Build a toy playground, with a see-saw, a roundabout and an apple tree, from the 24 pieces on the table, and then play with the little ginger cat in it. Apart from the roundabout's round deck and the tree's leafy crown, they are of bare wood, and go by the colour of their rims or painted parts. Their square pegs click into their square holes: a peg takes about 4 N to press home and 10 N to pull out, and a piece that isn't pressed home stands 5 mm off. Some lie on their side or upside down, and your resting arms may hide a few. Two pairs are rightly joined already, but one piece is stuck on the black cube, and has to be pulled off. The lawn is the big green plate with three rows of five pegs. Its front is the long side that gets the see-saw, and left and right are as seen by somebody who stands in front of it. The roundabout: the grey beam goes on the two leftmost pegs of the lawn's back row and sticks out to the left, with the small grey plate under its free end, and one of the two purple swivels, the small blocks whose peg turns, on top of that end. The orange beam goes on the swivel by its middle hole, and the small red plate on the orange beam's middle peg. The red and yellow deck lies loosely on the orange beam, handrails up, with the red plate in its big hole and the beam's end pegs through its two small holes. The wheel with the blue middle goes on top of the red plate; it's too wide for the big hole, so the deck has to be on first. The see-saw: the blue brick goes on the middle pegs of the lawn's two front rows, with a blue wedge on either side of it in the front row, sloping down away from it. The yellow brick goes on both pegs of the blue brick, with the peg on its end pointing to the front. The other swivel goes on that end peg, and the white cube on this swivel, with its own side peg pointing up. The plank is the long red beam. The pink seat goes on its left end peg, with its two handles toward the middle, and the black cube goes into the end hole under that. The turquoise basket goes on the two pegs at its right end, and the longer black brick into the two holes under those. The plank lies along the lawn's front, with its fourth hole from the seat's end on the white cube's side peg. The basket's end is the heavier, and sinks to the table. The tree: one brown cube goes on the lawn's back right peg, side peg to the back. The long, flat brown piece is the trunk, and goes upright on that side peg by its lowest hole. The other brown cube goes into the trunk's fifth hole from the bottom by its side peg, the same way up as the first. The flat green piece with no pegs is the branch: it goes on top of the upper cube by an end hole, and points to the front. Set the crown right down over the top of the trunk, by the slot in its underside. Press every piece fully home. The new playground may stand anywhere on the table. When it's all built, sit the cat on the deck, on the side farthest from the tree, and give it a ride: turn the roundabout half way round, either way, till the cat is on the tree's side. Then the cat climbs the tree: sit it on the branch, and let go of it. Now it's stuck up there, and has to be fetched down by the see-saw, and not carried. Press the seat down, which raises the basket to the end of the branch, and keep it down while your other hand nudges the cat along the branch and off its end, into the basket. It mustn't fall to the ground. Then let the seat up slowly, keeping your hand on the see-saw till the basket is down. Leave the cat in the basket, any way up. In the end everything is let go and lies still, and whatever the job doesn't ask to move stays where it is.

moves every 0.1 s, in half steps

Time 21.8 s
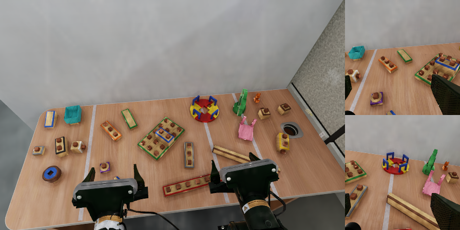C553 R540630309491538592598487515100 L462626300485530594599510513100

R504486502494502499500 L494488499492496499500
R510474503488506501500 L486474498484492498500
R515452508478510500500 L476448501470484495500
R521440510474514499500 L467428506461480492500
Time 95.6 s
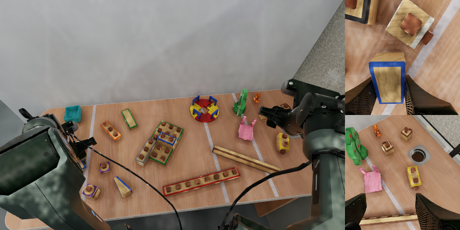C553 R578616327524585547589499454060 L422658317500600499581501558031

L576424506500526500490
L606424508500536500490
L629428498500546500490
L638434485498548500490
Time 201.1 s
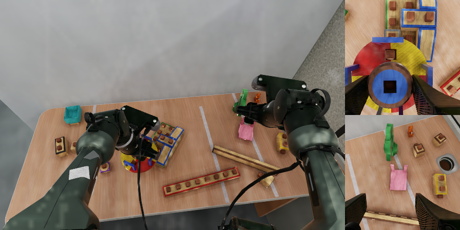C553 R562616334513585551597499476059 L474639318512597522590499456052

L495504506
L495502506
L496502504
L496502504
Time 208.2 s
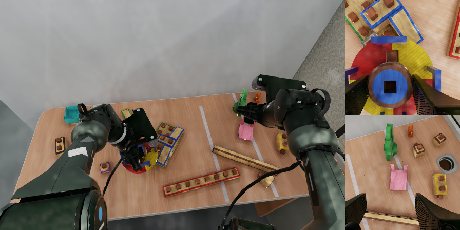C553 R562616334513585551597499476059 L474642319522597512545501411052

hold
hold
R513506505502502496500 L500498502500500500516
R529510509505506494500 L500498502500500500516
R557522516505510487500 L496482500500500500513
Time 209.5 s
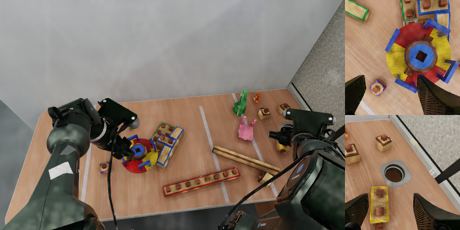C553 R602643333541568561591478464054 L459631319510597523587503450064

R491582469547472511500 L410448516528404505500
R460550484550476520500 L410444510530404501496
R450526497546480521500 L411442506532404499500
R470510515531490515500 L419442503534414500500
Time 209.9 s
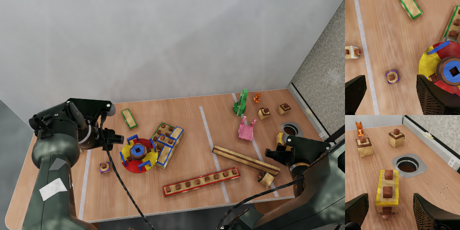C553 R598653330526554580596496471054 L446625319494594534600506501063

R487510525519494508500 L423444502534420502500
R500508522508498503500 L436448501532434501500
R506504519 L446452500530444503500
R508496515 L458458501526460503500
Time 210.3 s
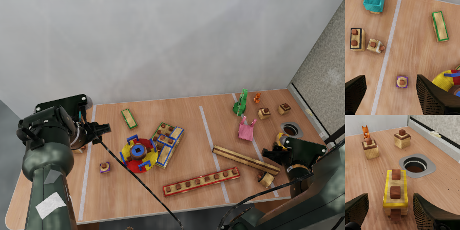C553 R596655332523551583596502472054 L438620318482590540593502537063

R509494511 L466464502522468504500
R507494509 L474470503518478504500
R507494507 L479474504515484506500
R507492507 L483476504511492507500
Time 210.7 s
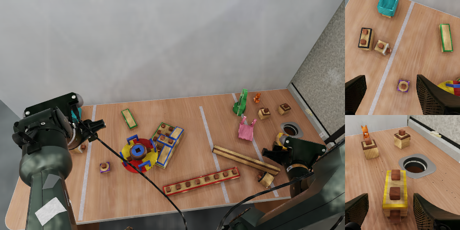C553 R596655333523551583596502472054 L435619318479588542588500547063

R507492507 L485478506511496507500
R505494507 L487478507509496507500
R504496504 L489478507509498507500
L489478507509498507500
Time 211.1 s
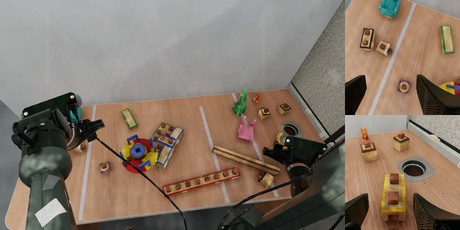C553 R597655334524550583596500472054 L434618318477588542588500548063

L491482507509498507500
L493486505506498505500
L496492504
hold
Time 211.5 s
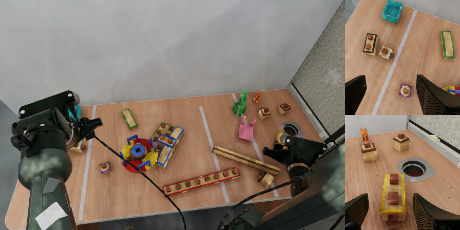C553 R597655334524550583596500473054 L433616318475586544587501549063

hold
hold
R505506509
R508512517
R513520532
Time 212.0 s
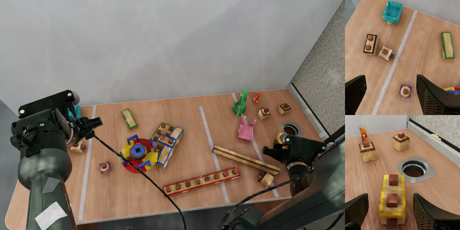C553 R598656335523550583596500473054 L433616318474586545587500549063

R514524542
R514524542
R512520538
R509514525
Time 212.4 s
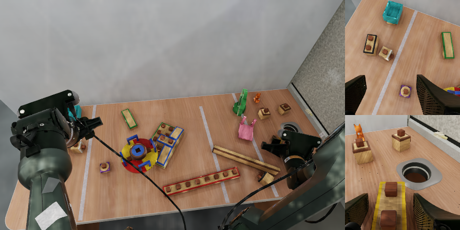C553 R600660341523550583596500473054 L433616318474586545587500549063

R506508517
R503504508500500498460
R502502504500500498460
R502500500500500498461
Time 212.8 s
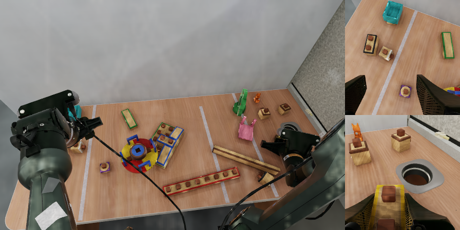C553 R600661344524550583596500473031 L433616318474586545587500549063

R500500500500500500470
R500500500500500500470
R500500500500500500470
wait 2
R499486494
R495472487
R486450482495496493490
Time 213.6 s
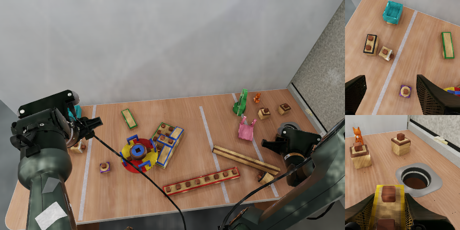C553 R601658344524549584596498473031 L433616318474586545587500549063

R475438475489492491490
R457456489473478473490
R441478506460464459490
R426492514452454446490
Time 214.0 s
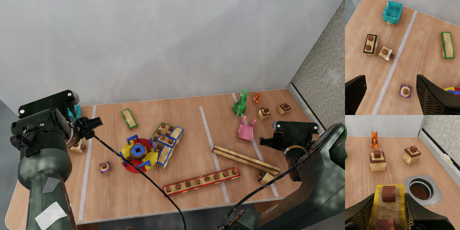C553 R595650343522554581597484484031 L433616318474586545587500549063

R426490516450452440490
R426480512454450441490
R425476506456450441490
R418472495458446445490
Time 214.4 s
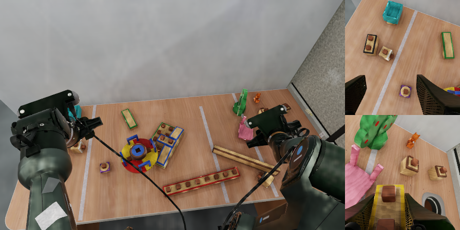C553 R580648346519569570583451526031 L433616318474586545587500549063

R413470486458444445490
R410468474459442449490
R409468466459438449490
R406472456459434451490
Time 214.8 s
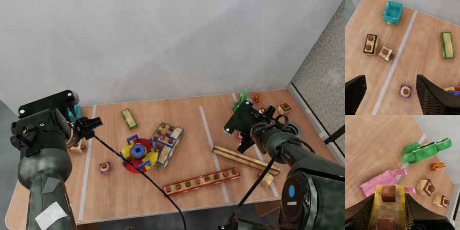C553 R564643344516578561550441563031 L433616318474586545587500549063

R405476447459434455490
R410484440460434459490
R416486437462434460490
R425494435464432460490
